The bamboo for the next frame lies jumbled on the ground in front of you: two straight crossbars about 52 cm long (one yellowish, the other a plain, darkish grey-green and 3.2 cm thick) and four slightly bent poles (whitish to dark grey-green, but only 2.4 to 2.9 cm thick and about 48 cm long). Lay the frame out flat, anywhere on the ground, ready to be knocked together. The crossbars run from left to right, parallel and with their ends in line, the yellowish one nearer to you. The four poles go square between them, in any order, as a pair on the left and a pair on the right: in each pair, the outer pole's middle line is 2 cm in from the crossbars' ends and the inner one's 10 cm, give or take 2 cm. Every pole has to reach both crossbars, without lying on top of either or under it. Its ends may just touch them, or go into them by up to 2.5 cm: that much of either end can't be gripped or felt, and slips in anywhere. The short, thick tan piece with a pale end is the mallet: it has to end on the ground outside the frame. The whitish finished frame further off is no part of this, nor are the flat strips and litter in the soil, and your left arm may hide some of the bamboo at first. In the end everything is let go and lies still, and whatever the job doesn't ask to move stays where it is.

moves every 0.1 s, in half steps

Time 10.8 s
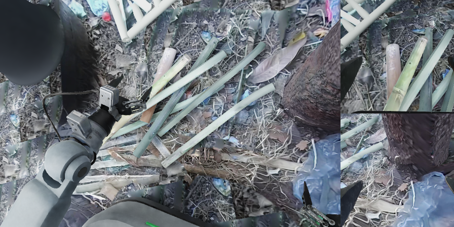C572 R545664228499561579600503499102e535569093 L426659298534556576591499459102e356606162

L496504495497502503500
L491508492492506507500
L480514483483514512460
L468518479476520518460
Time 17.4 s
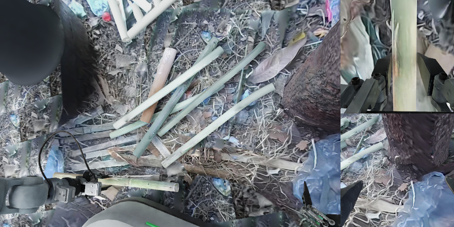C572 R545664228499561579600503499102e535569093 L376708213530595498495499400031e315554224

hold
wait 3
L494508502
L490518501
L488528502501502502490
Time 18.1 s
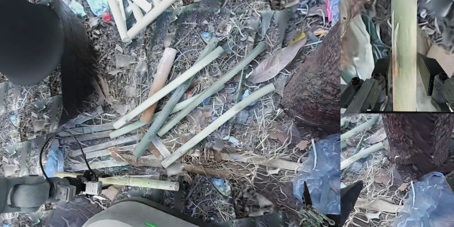C572 R545664228499561579600503499102e535569093 L376709214530595498495500400031e315555224

L489532497
L493526498
L493518498
L495510497500500500526
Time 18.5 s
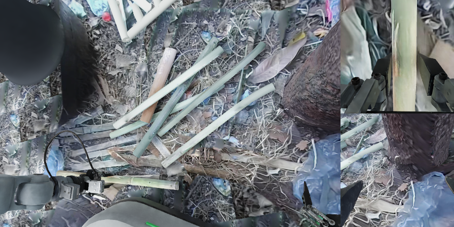C572 R545664228499561579600503499102e535569093 L374714214529596498494500400031e317559225

L497506497500500500526
L497502497500500500523
L497502499500500500508
L497502497
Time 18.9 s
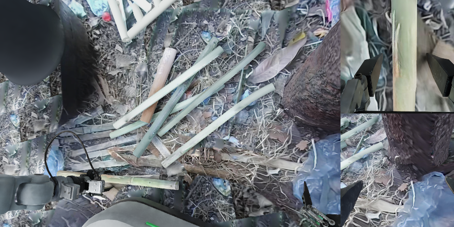C572 R545664228499561579600503499102e535569093 L375715214530595498494500400055e317559225

L497502497
hold
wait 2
L498488501
L500476500
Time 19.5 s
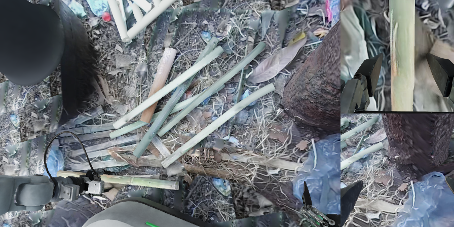C572 R545664228499561579600503499102e535569093 L374714213530595498495500400056e316557224

L500446500
L503422501
L505400503
L509390503
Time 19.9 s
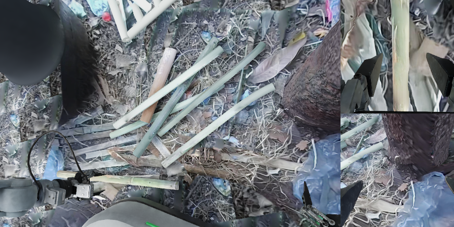C572 R545664228499561579600503499102e535569093 L373698213529596498494500400056e313545222

L523400520499496498500
L535414535500494500500
L558442567502488499500
L571464588502482499500
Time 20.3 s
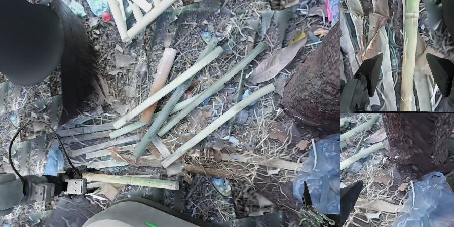C572 R545664228499561579600503499102e535569093 L379684221527596499502498400056e311535219

L586482609502480499500
L590488616502478499500
L592490621504478499500
L587492623502478499500
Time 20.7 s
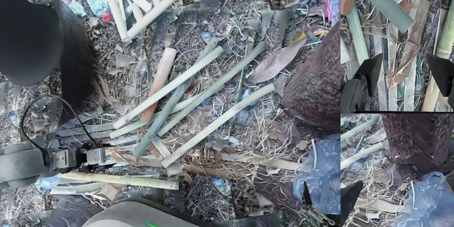C572 R545664228499561579600503499102e535569093 L396683242526596503518498402056e314545224

L585492624502476499500
L583492626504476501500e536578539
L583492624504478501500e545574546
L583494620503476501500
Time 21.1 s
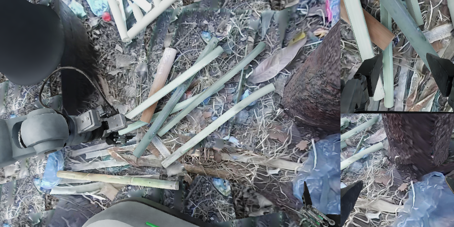C572 R545664228499561579600503499102e535569093 L413682265525597507535498406056e322558235

L581494625503476501500
L575492627503478503500
L563494616504480505500e585486598
L560494605504482505500e582486583
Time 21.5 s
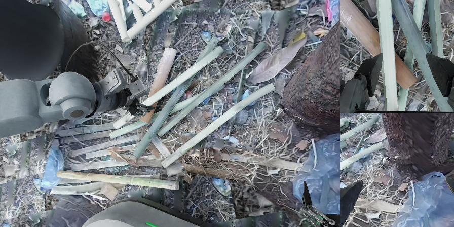C572 R545664228499561579600503499102e535569093 L428681286522597511550498413056e337560254

L539496575503488503500
L524496553503492501500
L506498523
L504496511e510488511
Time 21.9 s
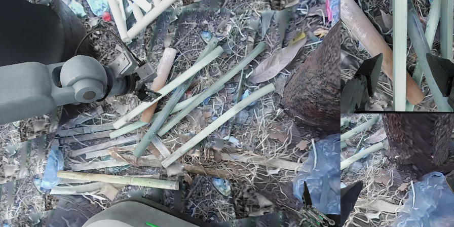C572 R545664228499561579600503499102e535569093 L433681294520597513554500416056e344559260

L501498504e505486509
L501498504
hold
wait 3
L499514503
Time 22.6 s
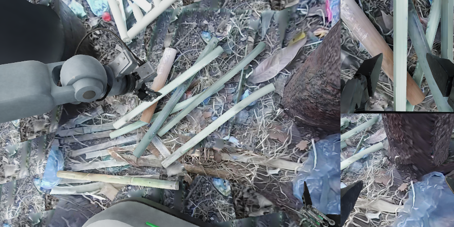C572 R545664228499561579600503499102e535569093 L433681295520597513554500416056e346558261

L499528503
L496558501
L496580499e540514520
L491580499e544512524
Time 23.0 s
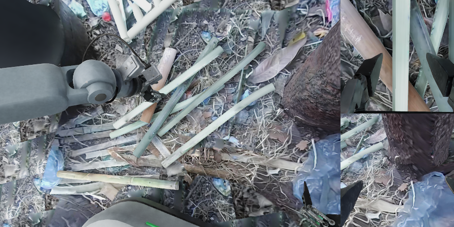C572 R545664228499561579600503499102e535569093 L434690296521597513554499416056e349561263

L488566502
L491540505
L495526497
L497512499500500500460e516490511
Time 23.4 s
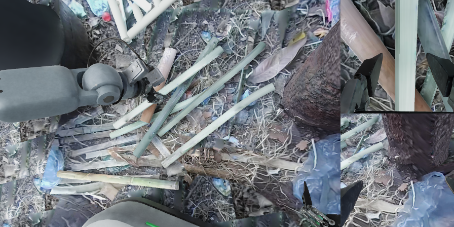C572 R545664228499561579600503499102e535569093 L433699296520597513555500416051e354563265

L499508498500500500460e518484515
L496502501501500502460
L498502501500500500472
L499502498500500500472
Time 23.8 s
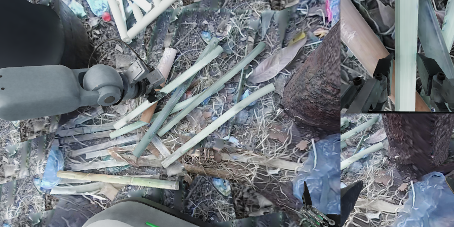C572 R545664228499561579600503499102e535569093 L432700296520597513555500416029e356561267

L499500498500500500472
L499492498
L499484496
L493462498
L489444499500496500490e478454503
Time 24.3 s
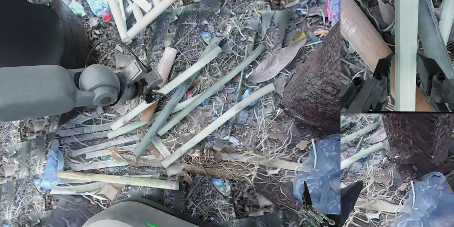C572 R545664228499561579600503499102e535569093 L431696295520597513555500417029e353559266

L465444495501488497490e459450490
L444450489503484497490
L404474477502474499490
L395488469501468497490
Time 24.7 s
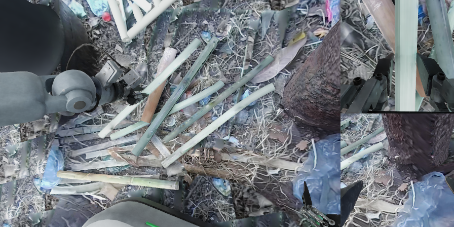C572 R545664228499561579600503499102e535569093 L420688294519597517565501424029e343551261

L381496465501466497490
L376500463501466497490
L377500465502466499490
L377500465502464499490
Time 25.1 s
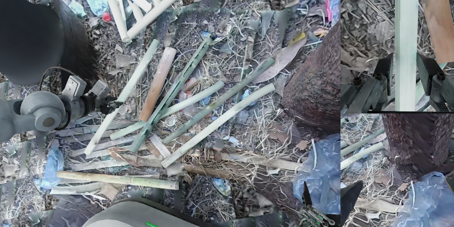C572 R545664228499561579600503499102e535569093 L391688287514596524583501445029e326546245

L377498465501464497490
L375500465501464497490e445478417
L375500465502466499490e453478421
L378498468502466499490
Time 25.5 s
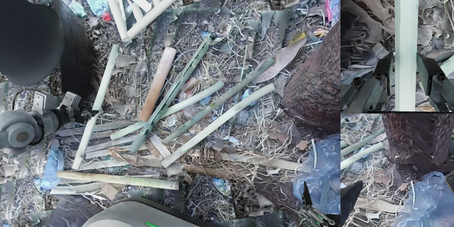C572 R545664228499561579600503499102e535569093 L366688280509596528594501467029e316542230

L379500470501464497490
L375502471504464499490
L388516473503470501490
L410528475500476500490
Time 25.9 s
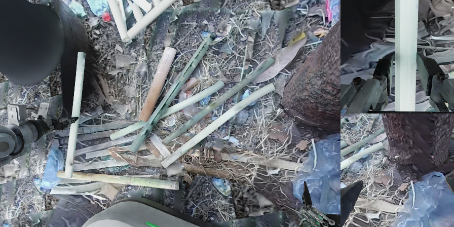C572 R545664228499561579600503499102e535569093 L345689275504595531599500488029e312537222

L445548486500486500490
L464566493501492502490
L489572497
L489566497
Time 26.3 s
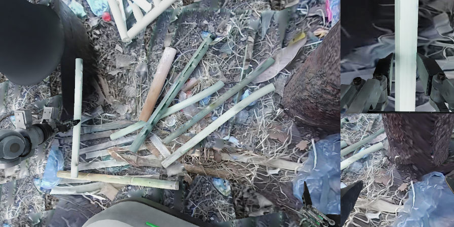C572 R545664228499561579600503499102e535569093 L339702274502595531600500495029e315544229

L491546499e514538518
L494530500e506526504
L496512501
L501504504
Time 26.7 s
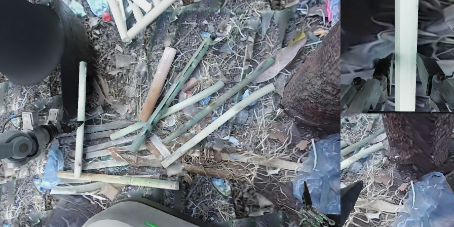C572 R545664228499561579600503499102e535569093 L337707273501595531600500495029e317549231

L501500504
L501500504
L503500503
L501498504
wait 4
L494508502
L491516505500502500490
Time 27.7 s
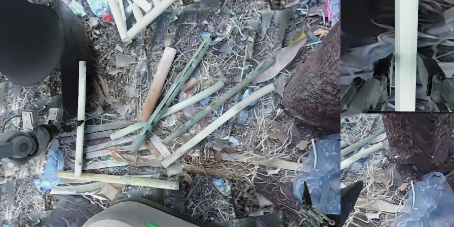C572 R545664228499561579600503499102e535569093 L337707274502595531600500495029e317549231

L489526504
L488530502500504500490
L491524499
L493518498
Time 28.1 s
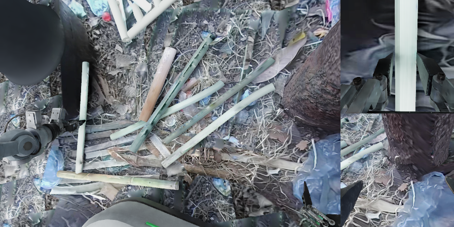C572 R545664228499561579600503499102e535569093 L336712275503595532600499493029e319553234

L497510499498500501526
L498510494498500501526
L499506492498500501523
L500502494498500501508
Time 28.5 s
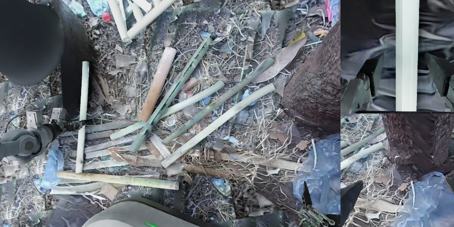C572 R545664228499561579600503499102e535569093 L336713275503595532600499493052e320553234

L501502496
L499502496
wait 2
L499490498
L499478498
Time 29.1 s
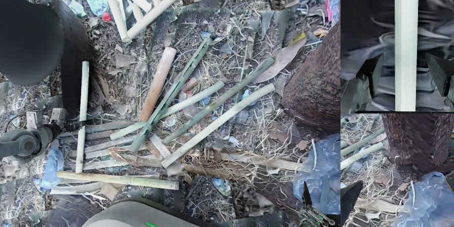C572 R545664228499561579600503499102e535569093 L336713274502595531600500493053e320553234

L500450500
L503428501
L515412506
L528408510501502497500
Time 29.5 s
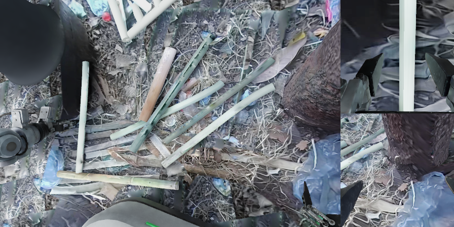C572 R545664228499561579600503499102e535569093 L335698274501595530600501493053e314542227

L559428521499506498518
L581448530499508498518
L617472542499510496513
L629490546497512499500
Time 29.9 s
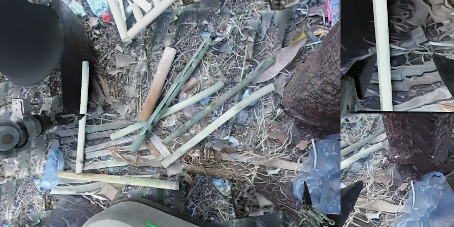C572 R545664228499561579600503499102e535569093 L351690280502596529599501488070e314540226

L642498548497514499500
L636498548497514499500
L633498547497514499500e536556551
L632498549497512499500e541562550
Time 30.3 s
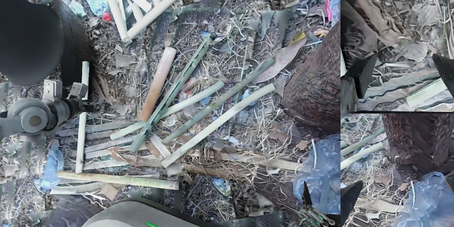C572 R545664228499561579600503499102e535569093 L374689288504596526598501479070e320549236

L631500548497510499500
L631500548498512501500
L629500548498512501500
L628498551497512499500
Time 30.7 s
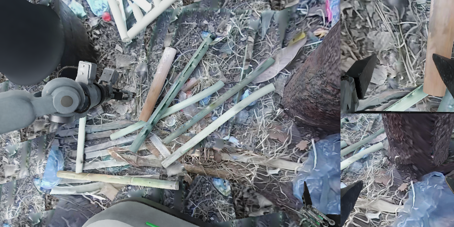C572 R545664228499561579600503499102e535569093 L404690297507597522596500471070e333560249

L612498547498512501500
L599498545498510501500e568538541
L567500531e549526526
L542500520
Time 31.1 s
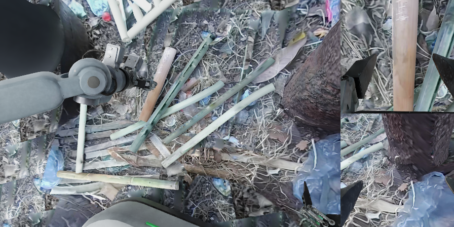C572 R545664228499561579600503499102e535569093 L421690304508598521594500465070e345567257

L514502510
L506500504
hold
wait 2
L501512502500502500500
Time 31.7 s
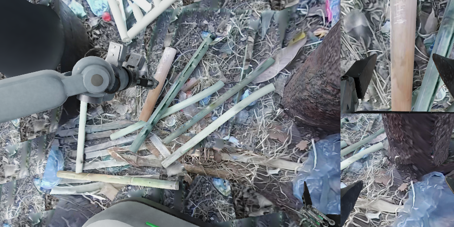C572 R545664228499561579600503499102e535569093 L423690305508598521594500465070e347568258

L501526502
L499556498
L499578496
L495576497501500502500
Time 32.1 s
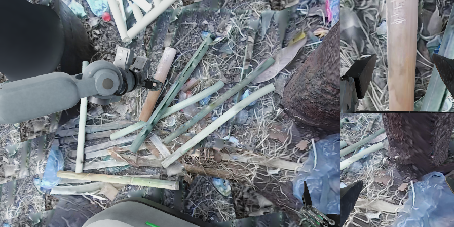C572 R545664228499561579600503499102e535569093 L423701305508597521593500464070e351572259

L494564500
L496542499
L495526497
L497512499500500500460
